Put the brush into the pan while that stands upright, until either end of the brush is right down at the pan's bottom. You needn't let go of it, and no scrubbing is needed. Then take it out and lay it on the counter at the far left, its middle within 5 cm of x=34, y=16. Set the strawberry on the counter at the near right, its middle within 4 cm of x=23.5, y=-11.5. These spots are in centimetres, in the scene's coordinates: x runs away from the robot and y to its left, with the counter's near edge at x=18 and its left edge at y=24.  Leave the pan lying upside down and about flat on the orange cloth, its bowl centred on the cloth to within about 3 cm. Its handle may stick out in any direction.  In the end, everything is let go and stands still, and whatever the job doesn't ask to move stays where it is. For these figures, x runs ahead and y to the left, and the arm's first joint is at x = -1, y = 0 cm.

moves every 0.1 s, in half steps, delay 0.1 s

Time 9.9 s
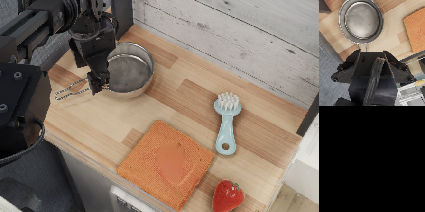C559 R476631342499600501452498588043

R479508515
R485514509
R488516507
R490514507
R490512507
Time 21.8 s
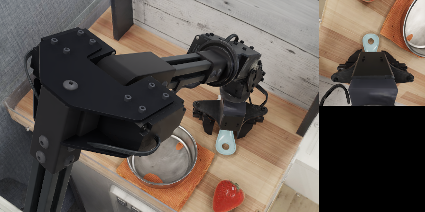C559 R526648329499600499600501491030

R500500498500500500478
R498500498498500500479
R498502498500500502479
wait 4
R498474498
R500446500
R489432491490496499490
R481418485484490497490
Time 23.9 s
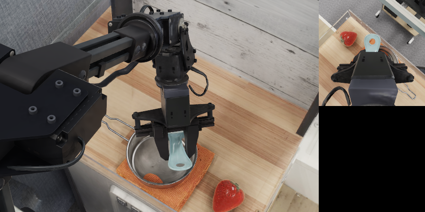C559 R506632311507585448599501517022

R486522497492494498490
R486526495492494498490
R488522499494492498490
R492512502498494498490
R496510504
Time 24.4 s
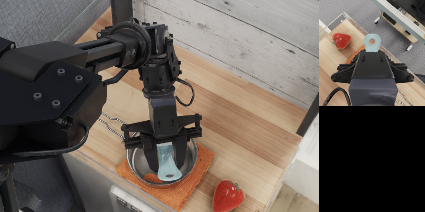C559 R504636308509581442598503519022

R498512506
R496514504
R496514504
R498514504
R498512506
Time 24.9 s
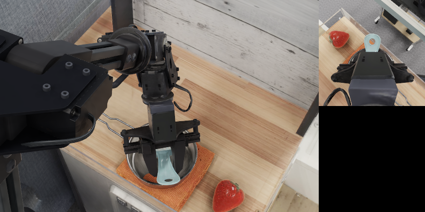C559 R503639308509581442598502519022

R498506506
R498504506
R498504506
R498504506
R498504506
R498502504
R498502504
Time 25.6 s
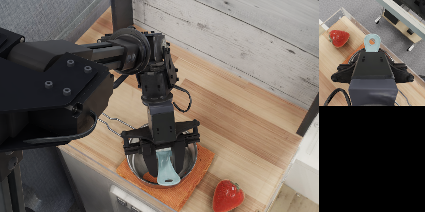C559 R504640308510581442598502519022

R498502504
hold
R498472502
R498444502
R489434523508492504490
R481432551518484507490
R472462564523482511490
R470492566523480511490
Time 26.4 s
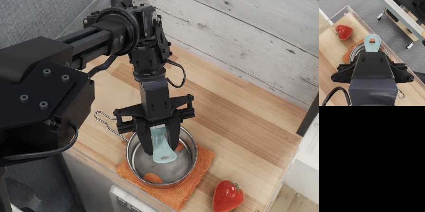C559 R500631316512586450596503528022

R477500551517482509490
R475502554519482511490
R472508560521482513490
R475504552517484509490
R475502554517482509490
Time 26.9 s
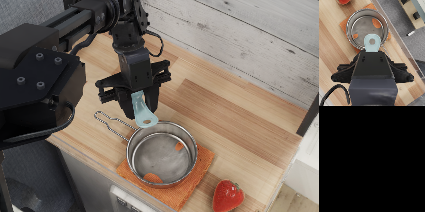C559 R494634329510593465591505541022

R472506564521480511490
R475504554519484509490
R475504552517482509490
R474504560521480511490
R475502554517484509490
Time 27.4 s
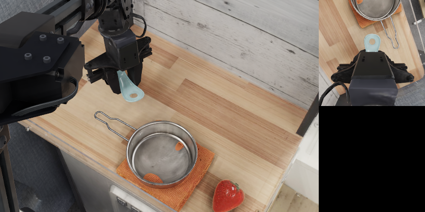C559 R488637343506598482583504555022

R477508547515484509490
R479512545517484509490
R484512537512488507490
R488508531508490506490
R493508518506494504490
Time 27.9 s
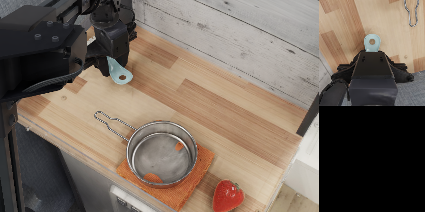C559 R482643354501600495576503565022

R496510506
R500508502
R500506500
R502506498
R500506498
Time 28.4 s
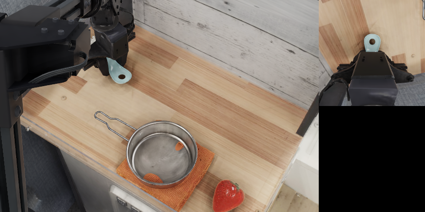C559 R482647357500600498575501566022

R500506498
R500504498
R500498496498498500514
R500494496498498500513
R502494498500498500510
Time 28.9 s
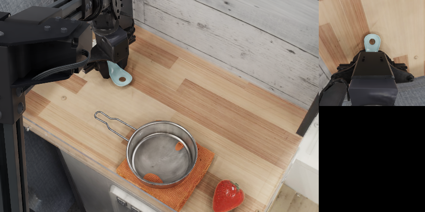C559 R482649357500600499575501566028

R502494498
R502494496
R502494498
R502496496
R500498498
hold
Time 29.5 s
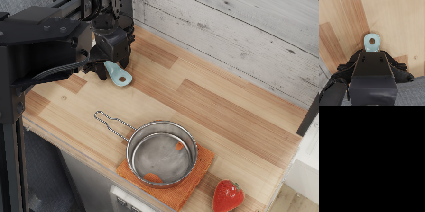C559 R481649357500600499574501567033

hold
R502470498
R500442500
R501434490493498490500
R501438482487494481500
R499456480482492475500
R495472476482492471500
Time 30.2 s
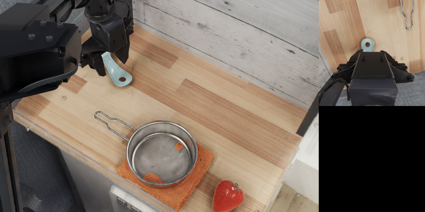C559 R482639352508599488572502570033

R494484472480492471500
R494488472478492471500
R494492468478494471500
R494494468478492471500
R496494466476492469500
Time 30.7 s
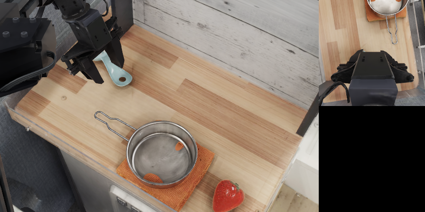C559 R482634345534590472566498575033

R496494466476492469500
R496494468476492471500
R494496468478492471500
R495498482487496483500
R495498484489496485500
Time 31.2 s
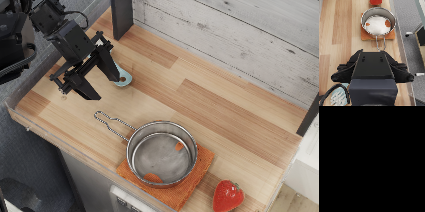C559 R482633336556571459560499580033

R499496482487496481500
R497498480487496483500
R497498488493496486500
R499502490493498486500
R497504488493498486500
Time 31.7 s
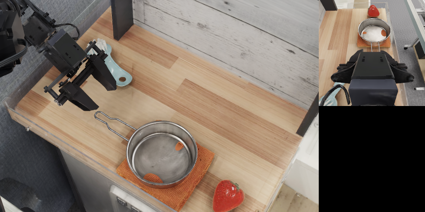C559 R482632332566560454556501583033

R497506486491496487500
R497504488491496487500
R498502494496498492500
hold
hold
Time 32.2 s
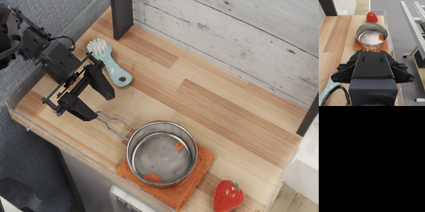C559 R482633329571551452554502584033

hold
R496516506502500496500
R493532510
R493544508
R494544508
R496526508504500500467
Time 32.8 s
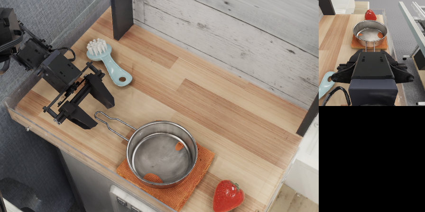C559 R481639329573547450555503583033

R498510506504502500467
R498502508506502502481
R496502508504500502487
R496502508504500502487
R498500508506500502487
R498472506
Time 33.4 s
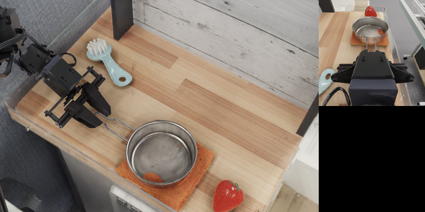C559 R481641329573547450555502583015

R498444504
R510428495488498495490
R521420489473494488490
R527432486469492484490
R529440484467494482490
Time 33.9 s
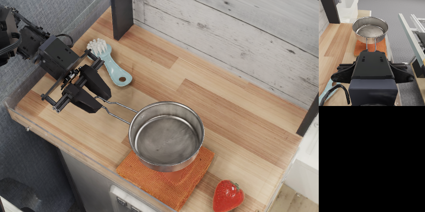C559 R483628329577539450552507585015

R531446482465494482490
R533448482465496482490
R523470485439490514490
R511490489413486547490
R507496492407484556490
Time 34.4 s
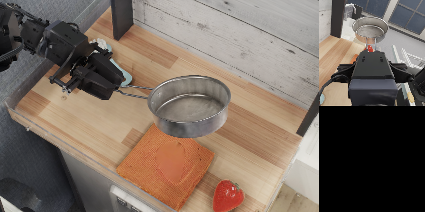C559 R488618327584518448540544580015

R508496494409482556490
R508496494409484556490
R508496494409484556490
R508496494409484556490
R506498494409484558490
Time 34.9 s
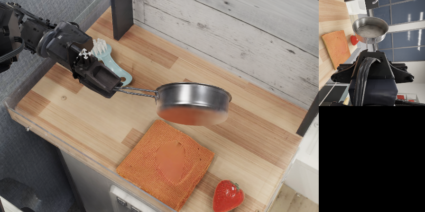C559 R487618326584516448490599514015

R506498496409484556490
R506498496409484558490
R506498494407484558490
R506498496409484556490
R506500496409484556490
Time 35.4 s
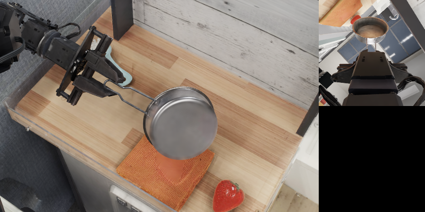C559 R487617326584516449449555433015

R506500494407484558490
R506498496448494533490
R506498496488502507490
R506498496
R506498496
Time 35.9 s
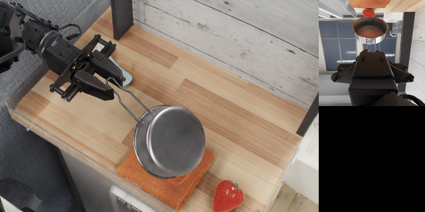C559 R488617326584517449448501415015

R506498496
R506500496
R504500498
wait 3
R504518498500500500508
R506536498
R492546506502500504500
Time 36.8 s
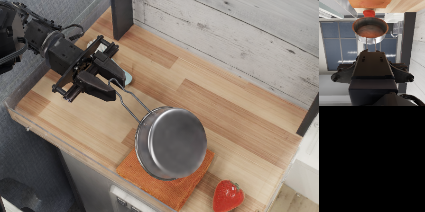C559 R488618326583518448447501415015

R481554511502500506500
R475554514509500513500
R473554518519500523500
R481534513513498515500
R483530511511498511500
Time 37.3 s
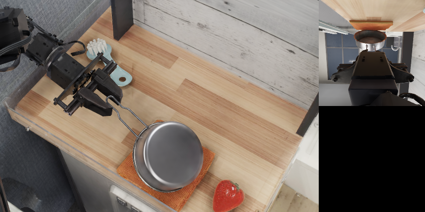C559 R486630327579530447445498417015

R483538511513498515500
R483538511513498517500
R487526509511498511500
R488520507508498507500
R490520505508498507500
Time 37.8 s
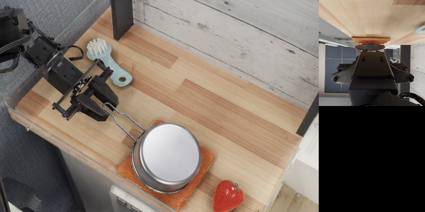C559 R484637329575543450445498416015

R490520505508500507500
R490520505506500506500
R492520504506498506500
R492518502506498506500
R492516502506498506500
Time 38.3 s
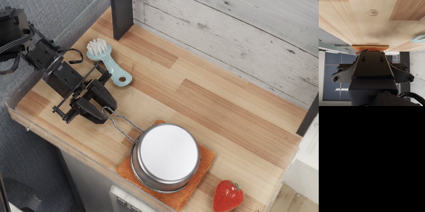C559 R483641330573549452446499416015

R492510502504500504516
R494506500502500502516
R496504498502500500509
R496504500
R496504500
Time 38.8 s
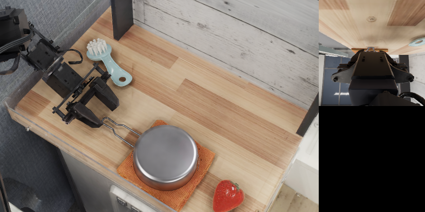C559 R482643330572553454446500416029

R496502500
R496502500
hold
hold
hold
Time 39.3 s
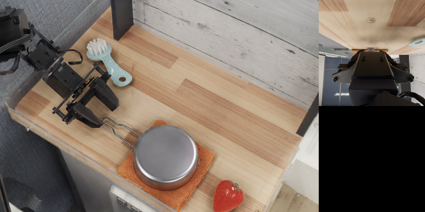C559 R482643331571553454446500416029

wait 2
R500472500502500506523
R498442500507500514523
R500426500509500517512
R502422502513500517500
R504454498507500510500
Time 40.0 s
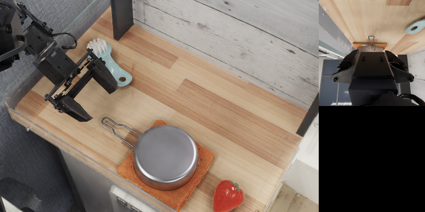C559 R480634332567562459447501415051

R508482496
R508494496
R508498496
R508498496
R508496496
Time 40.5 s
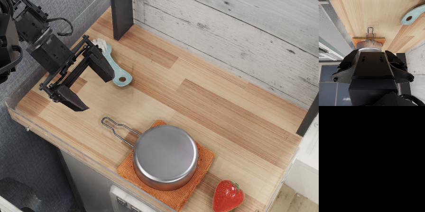C559 R480630332565566462448502415051

R506498496
R504500498
hold
hold
hold
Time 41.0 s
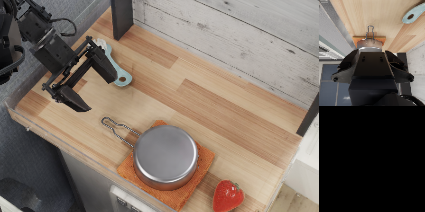C559 R481630331565565461447501415051

hold
hold
hold
hold
hold
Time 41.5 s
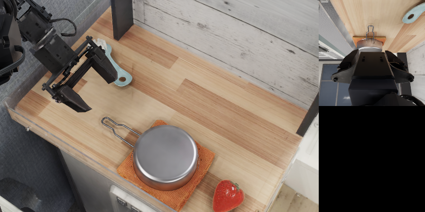C559 R481630331565565461447501415051

hold
hold
hold
hold
hold
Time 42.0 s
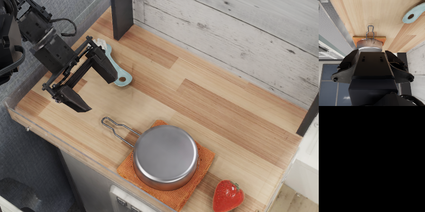C559 R481630331565565461447501415051

done
